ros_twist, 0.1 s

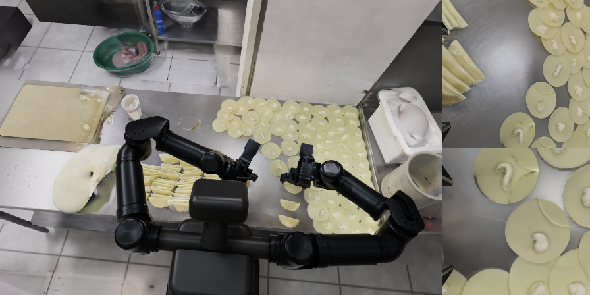R 322 -314 35, 10 -2 -99, -19 -98 0, 85. L 327 -85 120, 45 -15 -88, -42 -91 -6, 92. Camera -118 -15 1148, 47 2 -88, 8 -100 2

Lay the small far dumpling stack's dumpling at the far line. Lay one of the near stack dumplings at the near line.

right_twist: {linear: {x: 0.000, y: 0.000, z: 0.000}, angular: {x: 0.00, y: 0.00, z: 0.00}}
right_gripper: {position: 0.082}
left_twist: {linear: {x: -0.011, y: -0.009, z: -0.017}, angular: {x: 0.00, y: 0.03, z: -0.03}}
left_gripper: {position: 0.088}
